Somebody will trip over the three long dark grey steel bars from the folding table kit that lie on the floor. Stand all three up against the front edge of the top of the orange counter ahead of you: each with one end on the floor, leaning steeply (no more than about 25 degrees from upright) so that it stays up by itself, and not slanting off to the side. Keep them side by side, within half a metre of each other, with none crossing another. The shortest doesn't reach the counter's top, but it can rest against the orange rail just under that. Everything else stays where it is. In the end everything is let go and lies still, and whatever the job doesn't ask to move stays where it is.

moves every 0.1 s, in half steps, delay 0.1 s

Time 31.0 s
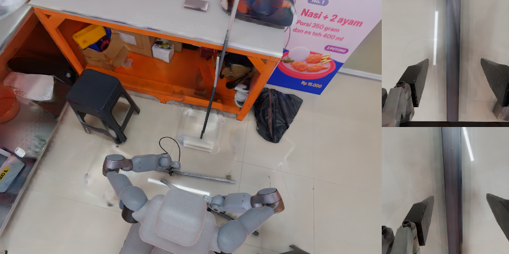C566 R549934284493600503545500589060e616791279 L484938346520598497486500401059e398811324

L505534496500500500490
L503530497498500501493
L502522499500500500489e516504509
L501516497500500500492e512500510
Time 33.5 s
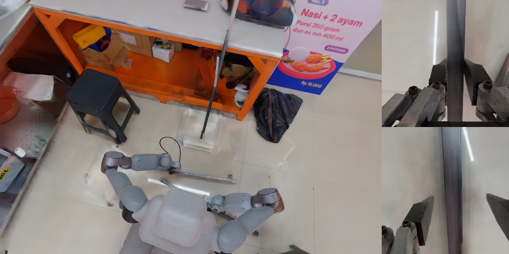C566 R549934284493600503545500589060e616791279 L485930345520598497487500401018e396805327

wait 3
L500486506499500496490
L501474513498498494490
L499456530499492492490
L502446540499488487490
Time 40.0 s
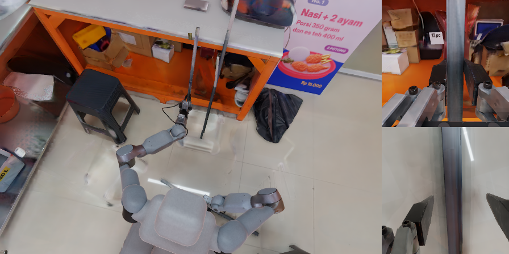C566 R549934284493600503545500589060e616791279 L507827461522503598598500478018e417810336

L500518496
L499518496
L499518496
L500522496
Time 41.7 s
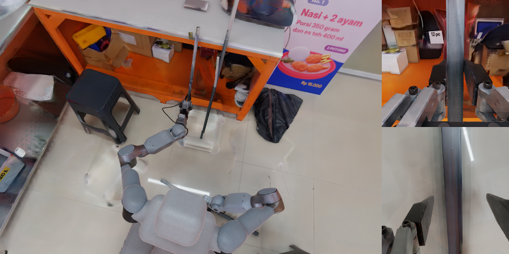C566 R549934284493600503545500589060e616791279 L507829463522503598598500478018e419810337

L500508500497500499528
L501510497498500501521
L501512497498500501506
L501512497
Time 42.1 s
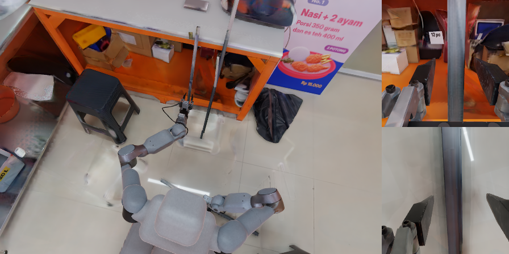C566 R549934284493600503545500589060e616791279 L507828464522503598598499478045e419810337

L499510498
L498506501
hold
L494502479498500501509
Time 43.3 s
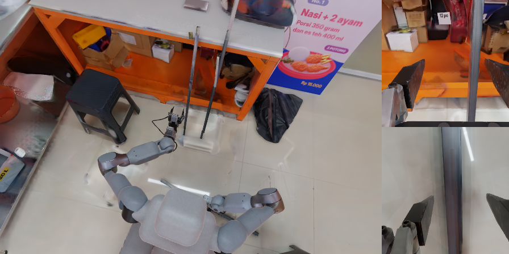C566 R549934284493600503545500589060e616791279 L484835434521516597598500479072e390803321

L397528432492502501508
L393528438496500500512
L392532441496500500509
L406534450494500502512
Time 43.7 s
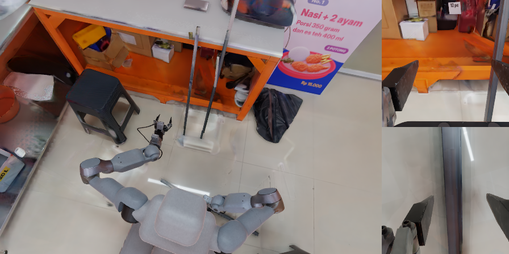C566 R549934284493600503545500589060e616791279 L461840422521519596598499478085e374790310

L420528460497500503508
L446520471498502501512
L457516478498500501508
L479506489500500500505
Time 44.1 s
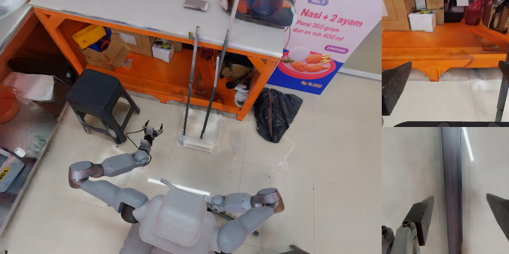C566 R549934284493600503545500589060e616791279 L448845416521521595598500478098e368781305

L494502496
hold
hold
hold
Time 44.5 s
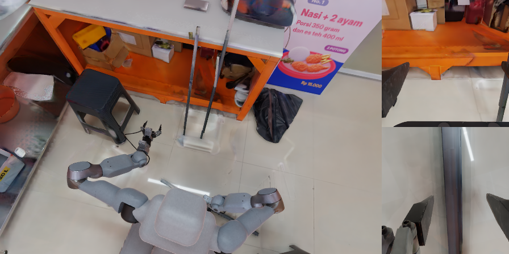C566 R549934284493600503545500589060e615792279 L448845415521521595598500478099e367780304

R499514498
R496528495
R495536493500500500494e471518530
R494540496500500500494e466518539
R502534499501498497489
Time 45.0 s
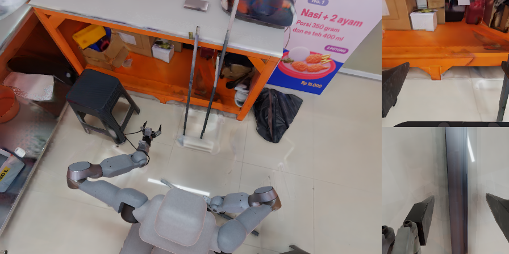C566 R547940283492600503546501589056e612794282 L448845415521521595598500478099e367780304

R506530500501500497492
R500522496499500498489
R499516498500500500493e478502526
R499508498500500500460e481496524
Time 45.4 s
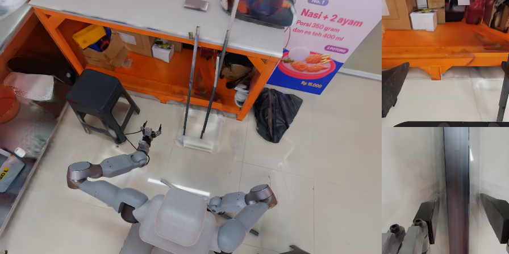C566 R547944283493600504546500589044e608797285 L448845415521521595598500478099e367780304

R507502502499498498460
R505500502499500498468
R503500503500500500477
R503500501500500500477
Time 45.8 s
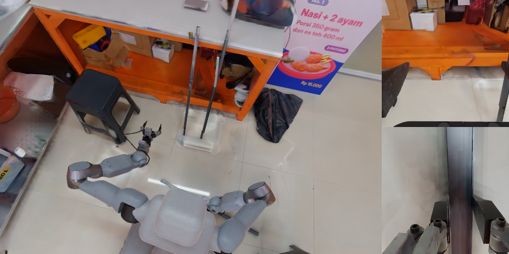C566 R548945283493600503545500589024e607796287 L448845415521521595598500478099e367780304

R503500501500500500477
R503490501
R503480501
R498462501
R496450500e506458517
R496444500e503452520
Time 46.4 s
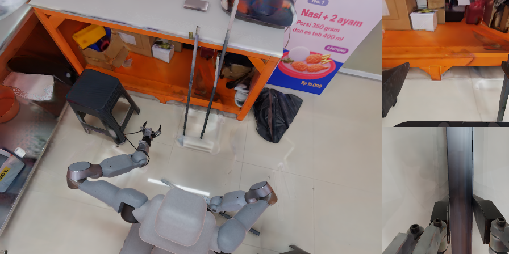C566 R548939283494600503546500589024e608792288 L448845415521521595598500478099e367780304

R496446500
R495460498
R497472497
R497486499e490482519
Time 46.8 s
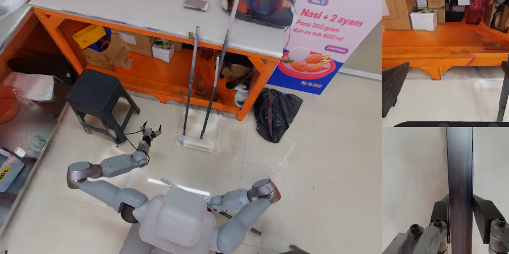C566 R548930283493600503545500589024e609785290 L448845415521521595598500478099e367780304

R499494498e488488520
hold
hold
R496498500
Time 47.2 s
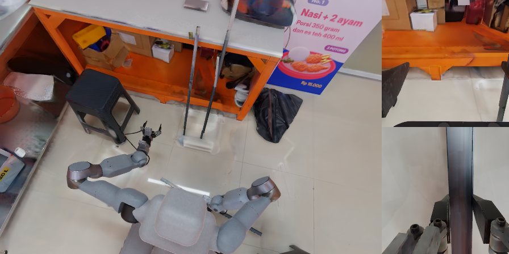C566 R549930283494600503545500589024e608783292 L448845415521521595598500478099e367780304

R496498500
R496498500
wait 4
R502490510501502502490
R503480520501506504490
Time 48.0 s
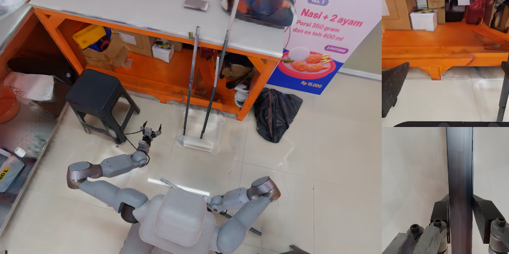C566 R548929283493600503546500589024e609781292 L448845415521521595598500478099e367780304

R510468537505510507490
R512462549505512509490e520450490
R517452566509516512490e527440481
R522444575509518514490
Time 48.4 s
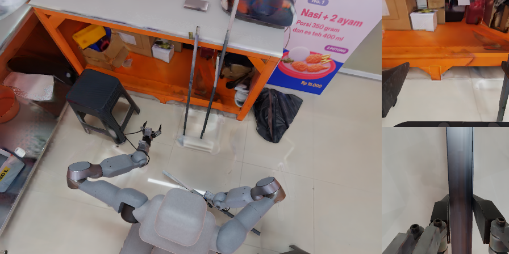C566 R549921293486599508553500585024e614773288 L448845415521521595598500478099e367780304

R528434584513520517490
R526428591515522518490
R528424594517522517490
R525422593517522517490e542462424
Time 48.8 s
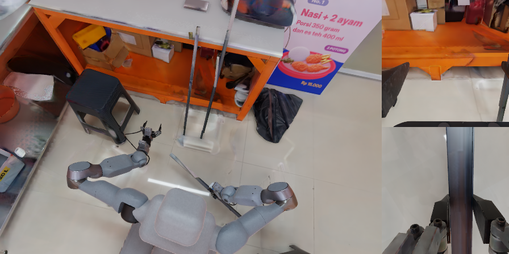C566 R554908310476595520565500576024e621762278 L448845415521521595598500478099e367780304

R525420593517524517490e538472421
R523420594517524517490
R521420595518522514490
R524420596518522514490
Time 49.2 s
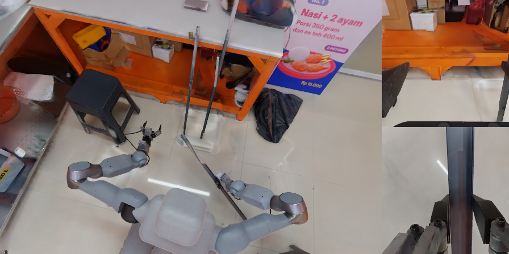C566 R558892328470589535577500564024e627757265 L448845415521521595598500478099e367780304

R526420595520522514490e517496444
R527420597521522511490e515504449
R526422595520522512490
R524424596520522512490
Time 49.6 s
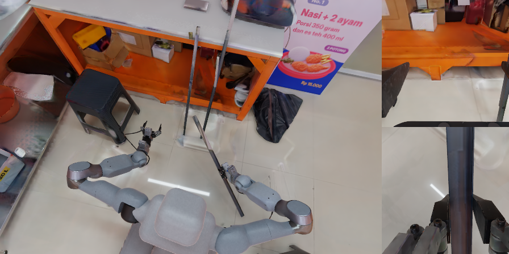C566 R562877347469580551586500551024e630755257 L448845415521521595598500478099e367780304

R526424601521522511490
R526426601523522508490
R527428603522524507490e501518502
R522432603522522507490e499524509
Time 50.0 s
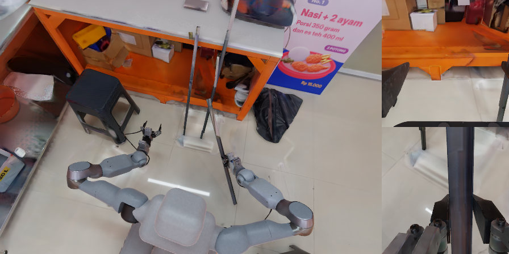C566 R567862367474570567593499537024e630756256 L448845415521521595598500478099e367780304

R517448588520518507490
R515460573517514504490
R514468565512514504490
R512476547510510503490
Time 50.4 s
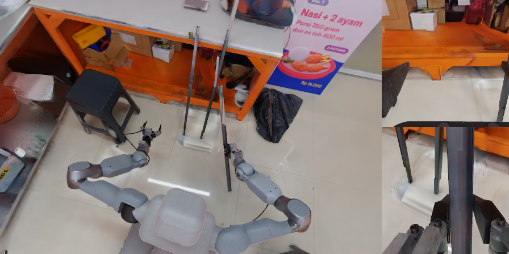C566 R570853382480560577597500525024e629759260 L448845415521521595598500478099e367780304

R510478550511510502490
R512478560511512502490
R513470572514514503490
R513476551511510502490e494522517
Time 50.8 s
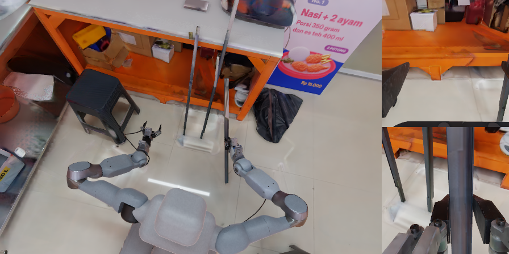C566 R572848394485553583598500518024e627761266 L448845415521521595598500478099e367780304

R512482549511510500490e494526517
R515484561511512502490
R512476575514514503490
R512482553511510500490
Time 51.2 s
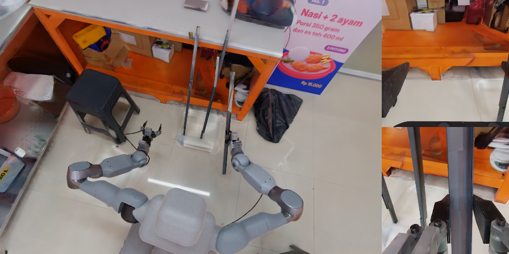C566 R574844405491546588600500510024e625765272 L448845415521521595598500478099e367780304

R513486551511510500490
R515486563513512501490
R513482574515514501490e473538540
R512488553511510500490e482532526
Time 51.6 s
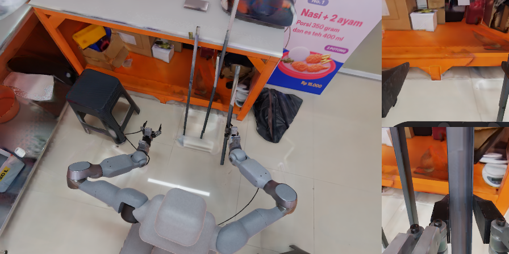C566 R575841417498539592600499502024e620769279 L448845415521521595598500478099e367780304

R514492553511510500490
R516492564515512499490
R514488576517514500490
R513494551513510499490
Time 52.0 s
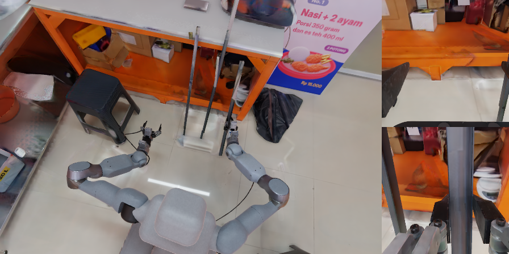C566 R576839429505530595600500495024e614775287 L448845415521521595598500478099e367780304

R516496552512510498490
R518496564514512497490
R513492574516512498490e447550542
R516496554513510499490e461544526
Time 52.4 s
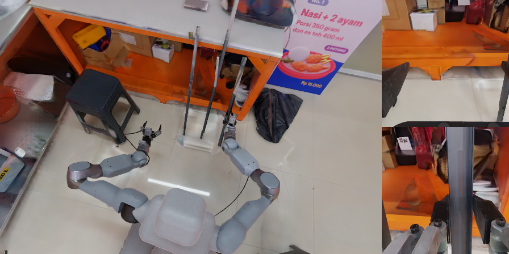C566 R577837441511521597599499489024e606780295 L448845415521521595598500478099e367780304

R520502542511510500490
R516500541510510498490
R509498539509508496490
R510498532507506497490
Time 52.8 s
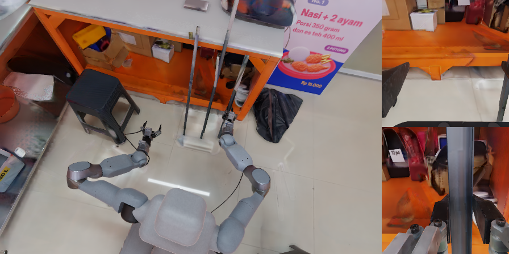C566 R578837449517514598599500483024e598787300 L448845415521521595598500478099e367780304

R516500524506506498490
R512498519506504498490
R506498517
R506500517504502499490
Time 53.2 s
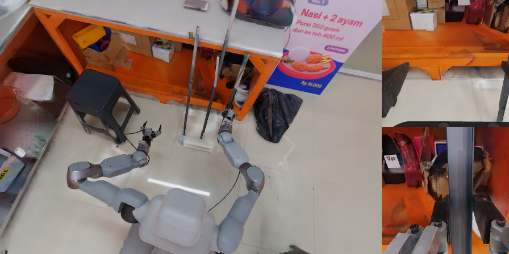C566 R580838453519511597598499481024e593790303 L448845415521521595598500478099e367780304

R508500516506504500490e479522506
R506500515504504500490e478524504
R507502512
R507498506
